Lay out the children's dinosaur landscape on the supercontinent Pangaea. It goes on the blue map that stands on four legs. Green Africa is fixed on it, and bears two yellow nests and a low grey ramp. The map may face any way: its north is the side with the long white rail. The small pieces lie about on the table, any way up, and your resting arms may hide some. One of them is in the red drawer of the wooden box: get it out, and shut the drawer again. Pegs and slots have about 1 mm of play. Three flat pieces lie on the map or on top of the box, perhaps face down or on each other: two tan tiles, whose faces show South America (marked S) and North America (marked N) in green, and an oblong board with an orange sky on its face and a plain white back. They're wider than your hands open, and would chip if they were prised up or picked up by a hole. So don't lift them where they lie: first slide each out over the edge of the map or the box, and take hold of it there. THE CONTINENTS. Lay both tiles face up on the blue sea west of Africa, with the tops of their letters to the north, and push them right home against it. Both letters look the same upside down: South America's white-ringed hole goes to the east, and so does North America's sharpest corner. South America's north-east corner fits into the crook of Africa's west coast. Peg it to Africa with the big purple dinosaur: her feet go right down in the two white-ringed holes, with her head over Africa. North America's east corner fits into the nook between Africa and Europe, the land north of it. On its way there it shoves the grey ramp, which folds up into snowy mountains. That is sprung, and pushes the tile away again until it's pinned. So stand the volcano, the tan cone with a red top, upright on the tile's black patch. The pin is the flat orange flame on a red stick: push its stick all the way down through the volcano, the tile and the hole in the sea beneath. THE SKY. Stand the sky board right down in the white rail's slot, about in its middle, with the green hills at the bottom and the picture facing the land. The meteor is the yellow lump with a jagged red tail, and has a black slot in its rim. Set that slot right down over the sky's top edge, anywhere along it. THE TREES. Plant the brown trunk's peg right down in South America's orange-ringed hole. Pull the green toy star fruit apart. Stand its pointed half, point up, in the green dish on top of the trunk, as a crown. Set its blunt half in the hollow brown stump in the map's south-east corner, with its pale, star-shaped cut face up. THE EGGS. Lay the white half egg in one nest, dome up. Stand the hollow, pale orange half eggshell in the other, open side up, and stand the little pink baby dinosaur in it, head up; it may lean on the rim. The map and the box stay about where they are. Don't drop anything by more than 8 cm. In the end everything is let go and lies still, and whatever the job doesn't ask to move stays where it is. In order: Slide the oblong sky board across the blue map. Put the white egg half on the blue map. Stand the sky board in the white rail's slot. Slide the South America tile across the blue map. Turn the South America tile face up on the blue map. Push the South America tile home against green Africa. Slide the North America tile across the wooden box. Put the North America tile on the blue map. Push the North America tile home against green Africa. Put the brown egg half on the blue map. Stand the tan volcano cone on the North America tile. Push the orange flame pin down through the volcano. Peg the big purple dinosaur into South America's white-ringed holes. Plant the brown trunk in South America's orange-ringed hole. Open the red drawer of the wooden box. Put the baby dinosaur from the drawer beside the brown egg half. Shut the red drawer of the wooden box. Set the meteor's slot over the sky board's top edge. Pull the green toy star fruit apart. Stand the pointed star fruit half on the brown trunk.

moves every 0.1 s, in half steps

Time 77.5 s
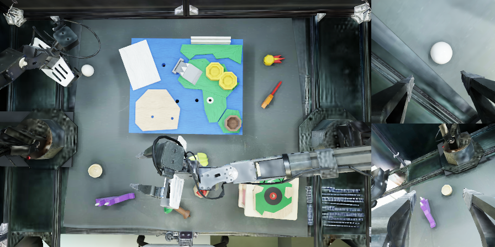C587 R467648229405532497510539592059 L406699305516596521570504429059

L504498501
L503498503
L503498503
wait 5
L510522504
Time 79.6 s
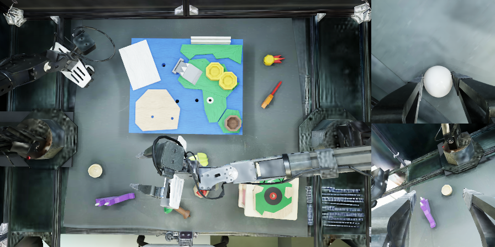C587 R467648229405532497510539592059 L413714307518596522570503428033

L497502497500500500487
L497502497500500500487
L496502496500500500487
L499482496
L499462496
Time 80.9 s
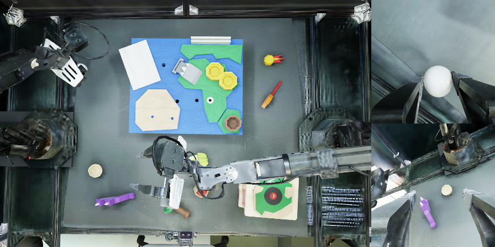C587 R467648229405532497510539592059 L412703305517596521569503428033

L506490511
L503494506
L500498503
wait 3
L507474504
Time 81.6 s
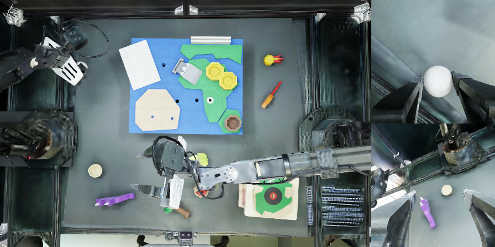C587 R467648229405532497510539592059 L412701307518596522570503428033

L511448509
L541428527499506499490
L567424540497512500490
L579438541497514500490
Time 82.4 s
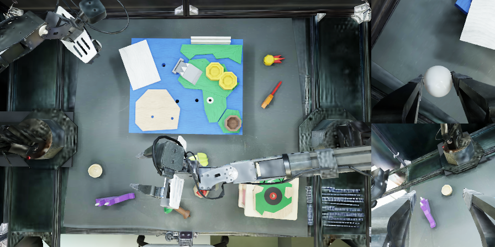C587 R467648229405532497510539592059 L431683318520596520562503422033

L561474519499508499490
L573470521499510499490
L556478515499508499490
L556482512499508501490
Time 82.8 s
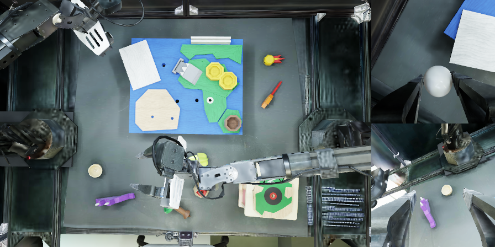C587 R467648229405532497510539592059 L441679321522596518558502419033

L566478511500508500490
L580476511499512499490
L559480506499510499490
L559484504499508499490
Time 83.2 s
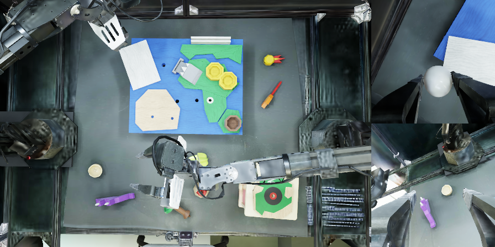C587 R467648229405532497510539592059 L452676323523596517554502416033

L568482504500508500490
L582480501500510500490
L561484497500510500490
L561486494500510500490
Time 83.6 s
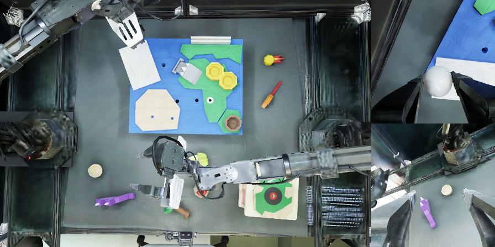C587 R467648229405532497510539592059 L464673324523596515549502413033

L568484495500508500490
L581482491500510497490
L562486489500510497490
L561488485500508497490
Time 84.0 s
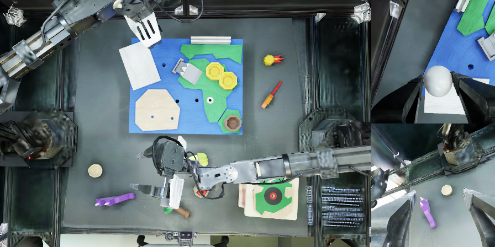C587 R467648229405532497510539592059 L475672323524596514545501411033

L568488484500508500490
L579488478500510500490
L560490478500510500490
L557490475501510499490
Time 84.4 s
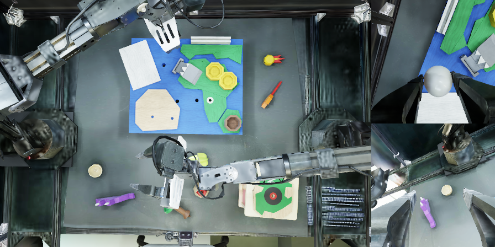C587 R467648229405532497510539592059 L488672320524596512540501408033

L564490474500508497490
L574492470500510497490
L557492470500510497490
L556494465500510497490
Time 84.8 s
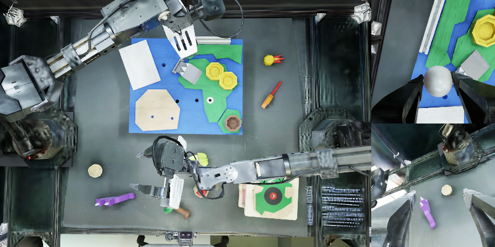C587 R467648229405532497510539592059 L498673315525596510535501406033

L560496461500508497490
L568496456500510497490
L551494461501508499490
L549498458501508499490
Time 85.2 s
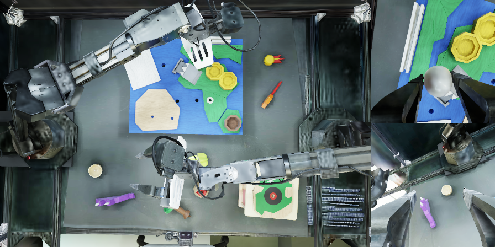C587 R467648229405532497510539592059 L508675310526596509531500405033

L549502458500508497490
L549504458500508497490
L543502458500508497490
L527494471500506497490
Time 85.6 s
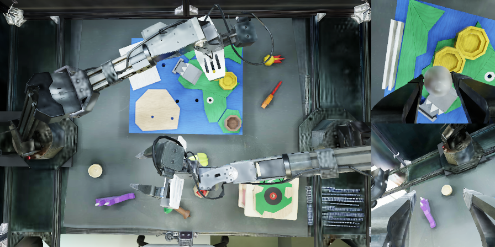C587 R467648229405532497510539592059 L516678303526596507527500404033

L517500480
L510504487
L509508489503502497490
L504512487
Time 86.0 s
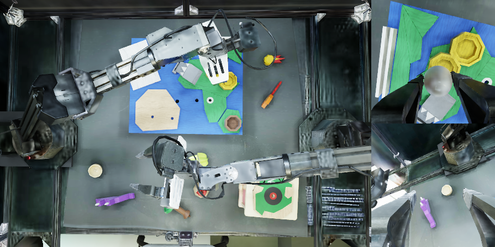C587 R467648229405532497510539592059 L518680302527596508526500403033

L503510486
L503508486
L503504489
L502504490499502499490
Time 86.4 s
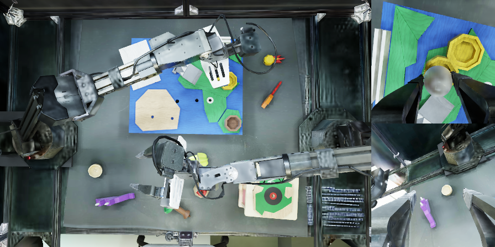C587 R467648229405532497510539592059 L519683300527596508525501403033

L502506490
L500500492
L497496494
L497494494
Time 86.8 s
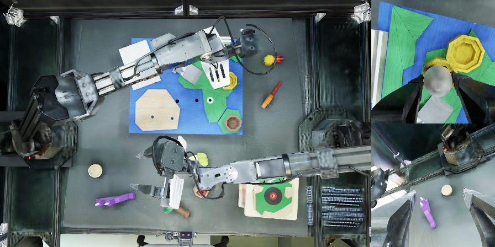C587 R467648229405532497510539592059 L520685300527596507525500403033

L497494494
L497492494
L497490494
L499488496
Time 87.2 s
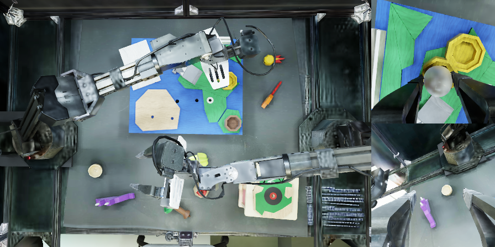C587 R467648229405532497510539592059 L519686299527596507525500403033

L500486494
L500486497
L500484497
L500488500
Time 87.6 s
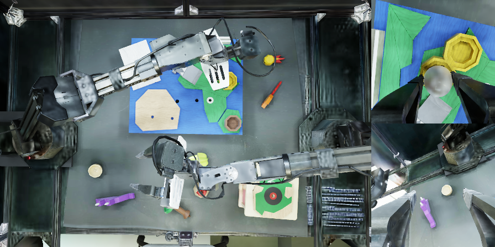C587 R467648229405532497510539592059 L520685299527596507525500403033

L499492501
L499496501
hold
hold
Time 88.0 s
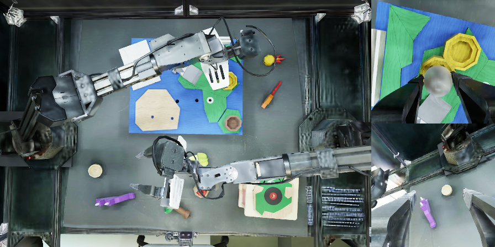C587 R467648229405532497510539592059 L520684299528596507525500403033

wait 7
L501506501
L503510500503500500490
L503516500
L503518500
L503516497
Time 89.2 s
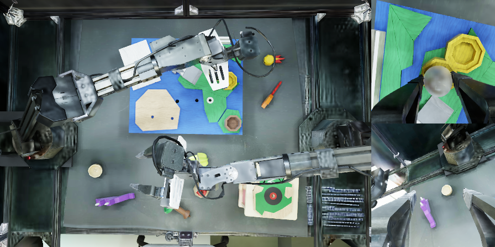C587 R467648229405532497510539592059 L520686299528596508524501403033

L501518499
L500520497
L500518497
L501512499
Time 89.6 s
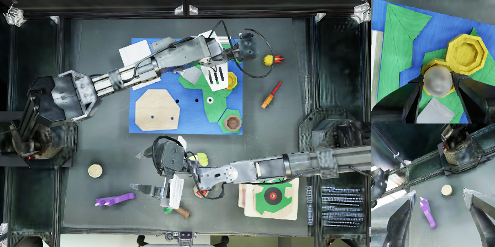C587 R467648229405532497510539592059 L520688299528596508524501403033

L501512499
L500500500
hold
hold
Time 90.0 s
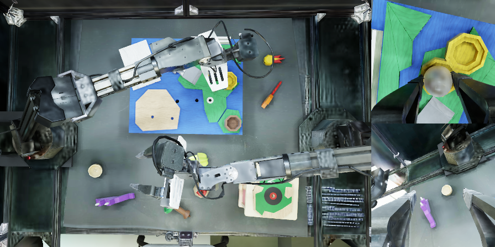C587 R467648229405532497510539592059 L519688299528596508524501403033

hold
hold
L503504500
L503504500
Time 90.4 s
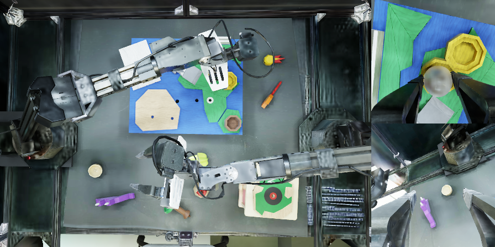C587 R467648229405532497510539592059 L520687299528596508524501403033

L501506501500500500514
L500508500500500500513
L500508500500500500509
L499510499
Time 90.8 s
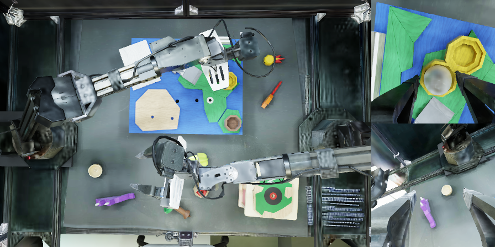C587 R467648229405532497510539592059 L520686299529595508524501403044

L497508500
L496508499
L494484497
L493464498
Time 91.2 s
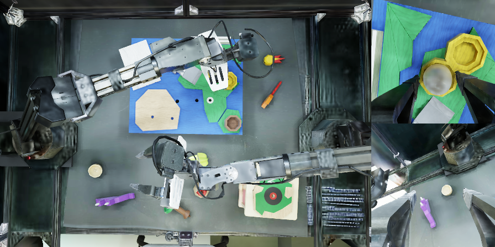C587 R467648229405532497510539592059 L520688299528596508524501403044

L492434497
L492408497
L496422499
L500446500502500493500
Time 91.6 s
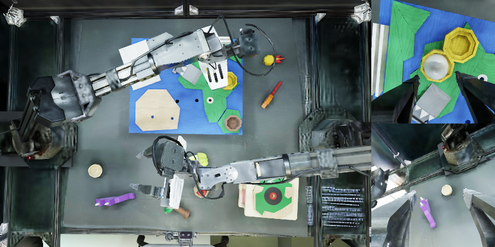C587 R467648229405532497510539592059 L518680299525596507524501403044

L501462501502500493500
L503464500502500493500
L501464501502500493500
L501466501502500493500
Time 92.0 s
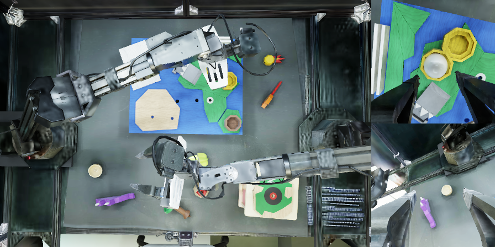C587 R467648229405532497510539592059 L518678298526596507524501403044

L503472503503500494500
L501484501
L501494501
hold
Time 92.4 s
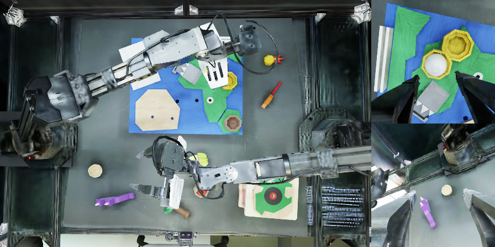C587 R467648229405532497510539592059 L518676299528596508524501403044

hold
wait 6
L501496516507502496500
L501492530516502493500
L499484551527506490500
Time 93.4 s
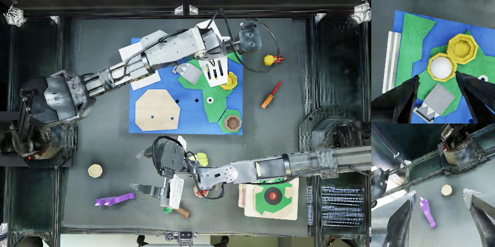C587 R467648229405532497510539592059 L519674301531594512523505403044

L495486564534508489500
L492482572540512489500
L489478575540512489500
L486476569540514492500
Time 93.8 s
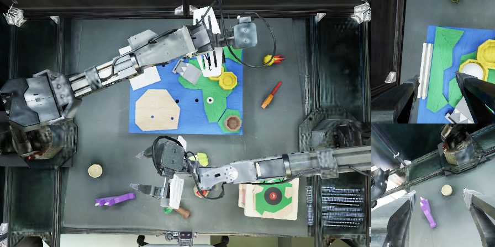C587 R467648229405532497510539592059 L519668313541585532516528405044

L486474563540514492500
L485474556541516493500
L487474552540518495500
L485476548538520496500
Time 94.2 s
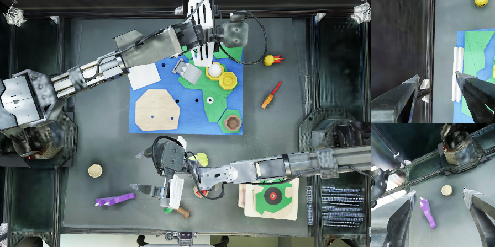C587 R467648229405532497510539592059 L517661322550572547508551414044

L484478546538520496500
L483480539537520498500
L483482537538520499500
L484484529537522500500
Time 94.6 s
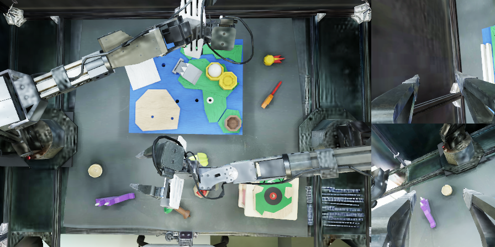C587 R467648229405532497510539592059 L516655327558560555500568426044

L484488527537524500500
L483494525535524502500
L483498522534524503500
L480506520534526506500
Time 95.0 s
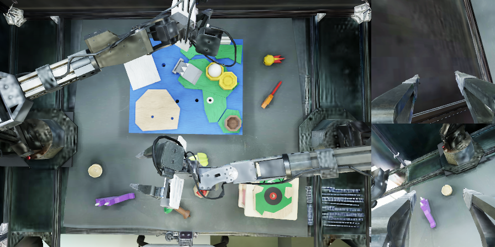C587 R467648229405532497510539592059 L514649331567546558490583446044

L479514518534526506500
L477522517532526507500
L476530515531528509500
L472540514528530509505
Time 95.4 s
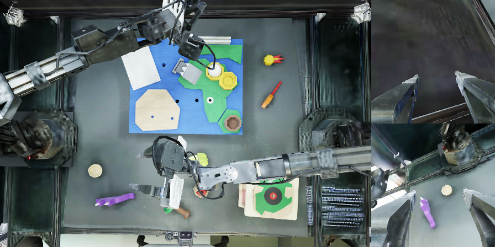C587 R467648229405532497510539592059 L510648333577534554479594472045

L467548515528530512505
L459564518525530512500
L453572518522530512500
L446582513515530510500
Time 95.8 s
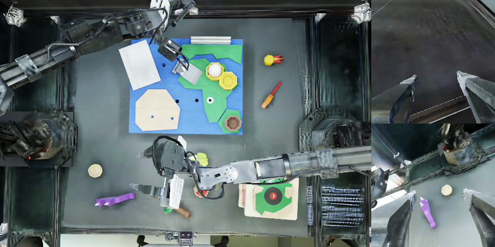C587 R467648229405532497510539592059 L505653335585529545471595494049

L440588511511530511500
L450580506507524510500
L450582504503522509500
L446594499498522510500
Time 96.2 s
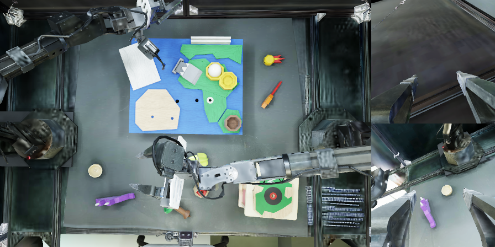C587 R467648229405532497510539592059 L495661336591528532467594511049

L439604501496522510500
L455588502493514510500
L452584499490512507500
L445588492489514506500
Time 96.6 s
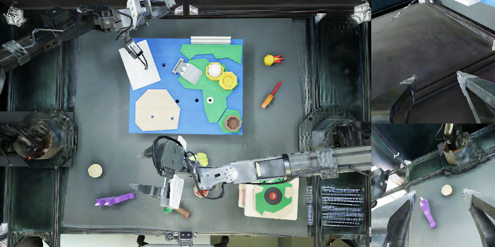C587 R467648229405532497510539592059 L487669336593530522466592518049

L434596492489518506500
L443580499487510504500
L442576492484510504500
L439578481483514503500
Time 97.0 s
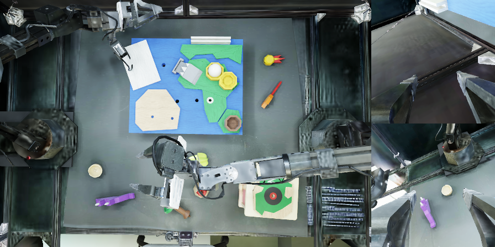C587 R467648229405532497510539592059 L479676336594530515467592520049

L428584475482516501500
L442568487483510500500
L442564478480510497500
L438562465479512495500
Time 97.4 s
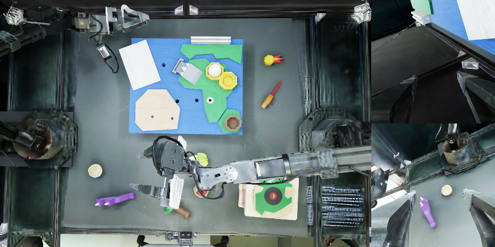C587 R467648229405532497510539592059 L468683333596529503471593521049

L426566458476516493500
L442556472479508495500
L441548465477508494500
L438542454476512490500
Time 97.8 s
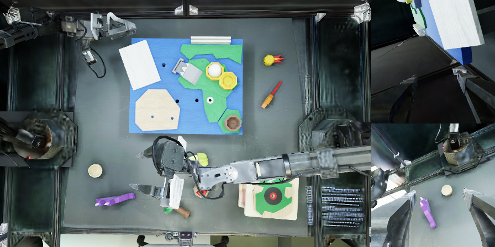C587 R467648229405532497510539592059 L459686329597525495476595519049

L427542448473514484500
L444538462476508490500
L451530461475506488500
L455526457476506487500
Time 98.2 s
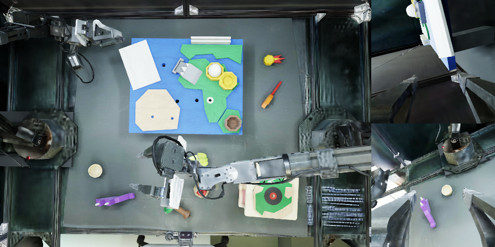C587 R467648229405532497510539592059 L449688323597517486485598515049

L454524456475506486500
L458522463476504487500
L468522467478502488500
L478522474480502491500
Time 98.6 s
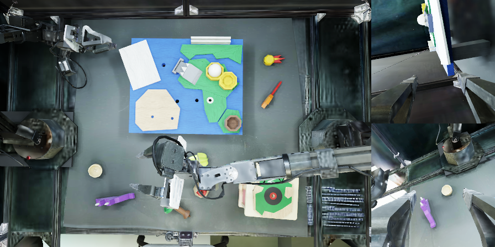C587 R467648229405532497510539592059 L442688318598508481494599509049

L490524476480500494500
L498528475482500496500
L502530473482500496500
L505530473480500494500
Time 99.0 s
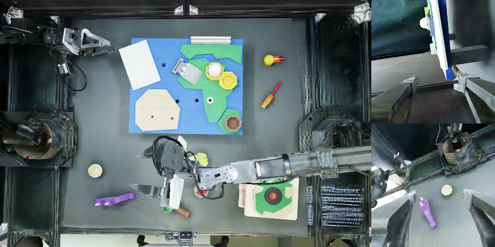C587 R467648229405532497510539592059 L442689316598505479496600508049

L505530473482500493500
L505530473482500493500
L505524476483500497500
L503522480483500500500
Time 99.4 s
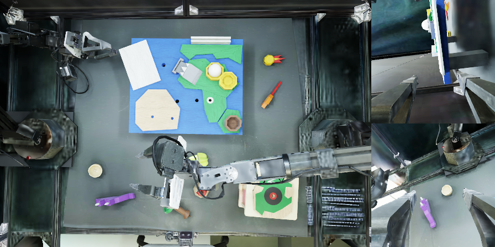C587 R467648229405532497510539592059 L442691315598501479500600506049

L502520484483500500500
L502520484483498500500
L502520484483498500500
L502520484484500501500
L500514489489500500500
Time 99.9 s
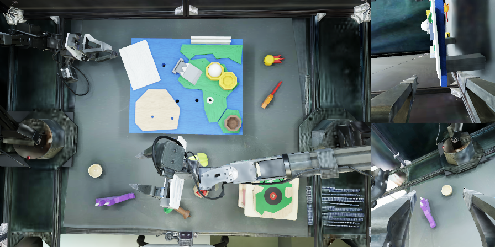C587 R467648229405532497510539592059 L442692314598500479500600502049

L502510493492500500500
L500506494
hold
hold
